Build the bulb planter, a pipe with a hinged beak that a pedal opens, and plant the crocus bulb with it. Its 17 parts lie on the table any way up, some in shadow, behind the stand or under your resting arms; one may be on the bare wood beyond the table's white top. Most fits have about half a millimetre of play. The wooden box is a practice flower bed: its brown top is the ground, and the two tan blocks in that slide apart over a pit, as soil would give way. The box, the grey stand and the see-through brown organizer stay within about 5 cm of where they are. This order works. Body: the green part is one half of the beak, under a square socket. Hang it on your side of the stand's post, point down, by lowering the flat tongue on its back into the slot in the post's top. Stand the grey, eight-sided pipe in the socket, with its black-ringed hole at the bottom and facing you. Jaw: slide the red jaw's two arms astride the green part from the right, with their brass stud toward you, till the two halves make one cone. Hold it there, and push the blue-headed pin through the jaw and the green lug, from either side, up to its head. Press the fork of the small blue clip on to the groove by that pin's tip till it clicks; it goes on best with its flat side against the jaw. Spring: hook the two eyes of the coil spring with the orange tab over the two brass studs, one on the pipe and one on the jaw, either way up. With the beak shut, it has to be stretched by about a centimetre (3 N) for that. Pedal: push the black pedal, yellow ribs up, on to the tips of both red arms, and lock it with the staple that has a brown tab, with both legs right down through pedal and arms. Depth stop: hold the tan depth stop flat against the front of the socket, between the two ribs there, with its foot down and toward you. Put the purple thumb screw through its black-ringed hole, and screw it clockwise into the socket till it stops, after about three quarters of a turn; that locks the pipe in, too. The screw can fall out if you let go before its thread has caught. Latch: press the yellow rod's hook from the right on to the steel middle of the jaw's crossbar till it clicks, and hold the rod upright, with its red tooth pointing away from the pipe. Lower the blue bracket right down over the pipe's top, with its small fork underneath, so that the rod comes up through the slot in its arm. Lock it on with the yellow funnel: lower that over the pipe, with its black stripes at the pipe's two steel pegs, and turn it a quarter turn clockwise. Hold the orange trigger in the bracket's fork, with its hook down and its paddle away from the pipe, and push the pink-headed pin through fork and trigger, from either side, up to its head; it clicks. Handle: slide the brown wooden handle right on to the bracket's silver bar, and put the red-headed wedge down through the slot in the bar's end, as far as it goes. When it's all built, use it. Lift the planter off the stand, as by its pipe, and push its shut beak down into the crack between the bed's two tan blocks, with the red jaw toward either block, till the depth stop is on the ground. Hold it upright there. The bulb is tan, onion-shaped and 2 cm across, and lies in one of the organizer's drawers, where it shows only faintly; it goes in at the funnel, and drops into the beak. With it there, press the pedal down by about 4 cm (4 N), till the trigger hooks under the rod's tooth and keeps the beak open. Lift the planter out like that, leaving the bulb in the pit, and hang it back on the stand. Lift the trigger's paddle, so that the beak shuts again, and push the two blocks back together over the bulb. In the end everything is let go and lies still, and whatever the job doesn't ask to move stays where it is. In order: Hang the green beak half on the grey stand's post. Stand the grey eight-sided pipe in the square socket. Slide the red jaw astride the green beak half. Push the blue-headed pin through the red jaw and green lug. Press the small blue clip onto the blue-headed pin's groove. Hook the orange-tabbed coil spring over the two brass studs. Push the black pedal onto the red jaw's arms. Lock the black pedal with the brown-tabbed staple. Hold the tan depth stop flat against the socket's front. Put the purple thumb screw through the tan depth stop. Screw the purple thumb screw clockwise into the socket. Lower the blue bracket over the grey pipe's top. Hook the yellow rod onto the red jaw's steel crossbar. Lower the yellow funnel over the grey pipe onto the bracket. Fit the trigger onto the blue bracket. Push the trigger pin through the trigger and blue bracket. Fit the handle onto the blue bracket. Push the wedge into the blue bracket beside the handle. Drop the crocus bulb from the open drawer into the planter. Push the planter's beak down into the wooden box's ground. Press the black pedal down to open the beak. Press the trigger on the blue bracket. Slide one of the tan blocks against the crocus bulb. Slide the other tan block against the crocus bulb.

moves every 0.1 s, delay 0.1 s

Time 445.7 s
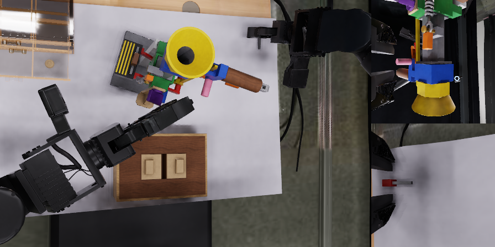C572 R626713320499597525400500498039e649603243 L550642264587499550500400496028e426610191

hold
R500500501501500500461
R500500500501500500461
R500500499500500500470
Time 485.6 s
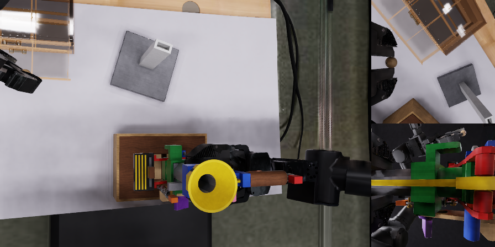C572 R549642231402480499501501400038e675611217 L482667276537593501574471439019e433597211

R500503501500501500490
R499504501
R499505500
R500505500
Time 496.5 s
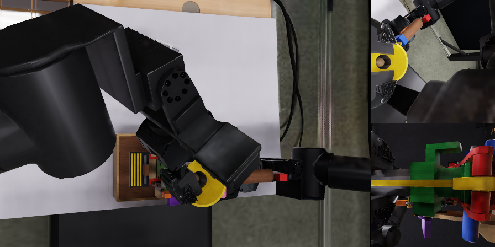C572 R549652231402478500500502400038e670619221 L553625230552566446428500431028e444591227

R501504500
R501504500
R500504500
R500504500
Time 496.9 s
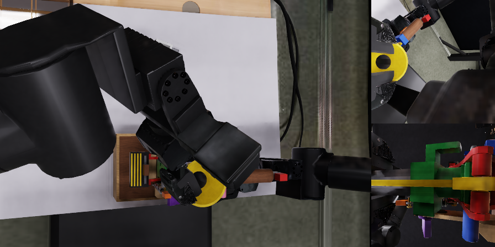C572 R549652231402478500500502400038e670619221 L553625230552566446428500431028e443591225

R501504500
R501504500
R500504500
R500504500
R501504500
R501504500
R500504500
R500504500
R501504500
R501504500
R500504500
R500504500
R501504500 L489494508501497500500
R501504500 L477489516502495500500
R500504500 L471485521503494500500
R500504500 L481489514503496499500
R501504500 L483505512503495500500
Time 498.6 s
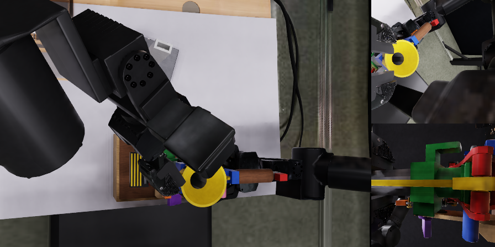C572 R549652231402478500500502400038e670619221 L544621236556567451432502426028e439591220

R501504500 L480519512502495502500
R500504500 L476526512501494503500
R500504500 L485517506501496502500
R501504500 L490520502501497503500
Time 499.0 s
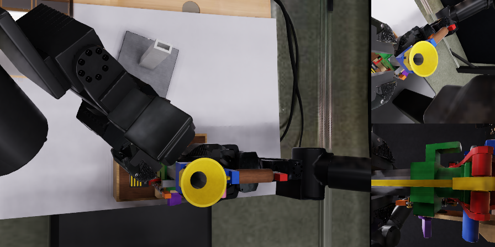C572 R549652231402478500500502400038e670619221 L536628241557570457438503421028e434594214

R501504500 L491529502501497503500
R500504500 L488536502501496503500
R500504500 L492525500500497502500
R501504500 L493525498500497503500
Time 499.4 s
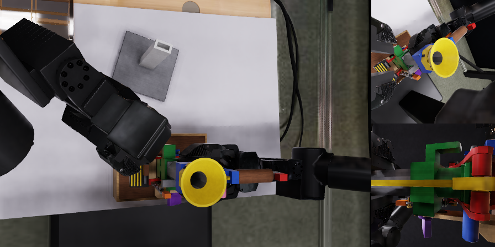C572 R549652231402478500500502400038e670619221 L532639242557573461442501419028e432597210

R501504500 L493531499501497503500
R500504500 L492536498501496504500
R500504500 L494526498500497503500
R501504500 L495521497500498502500
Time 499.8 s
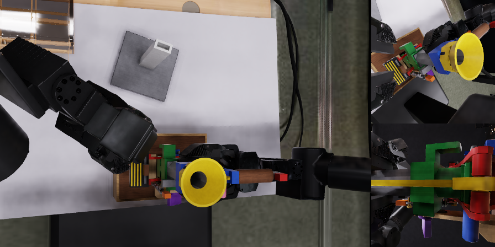C572 R549652231402478500500502400038e670619221 L529651242555576465446500416028e431599207

R501504500 L496520498501498501500
R500504500 L496519497501499502500
R500504500 L497515497
R501504500 L498512498500499501500
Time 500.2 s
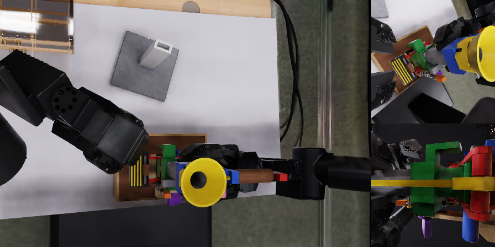C572 R549652231402478500500502400038e670619221 L528658242554578467448500415028e430601206

R501504500 L498510498
R500504500 L498508498500499501500
R500504500 L499507498
R501504500 L499507498
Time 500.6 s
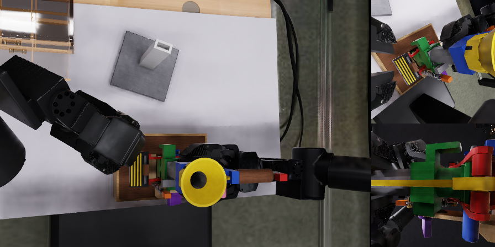C572 R549652231402478500500502400038e670619221 L527661242554578468449500414028e429602205

R501504500 L499508499500499501500
R500504500 L499506499
R500504500 L500503499
R501504500
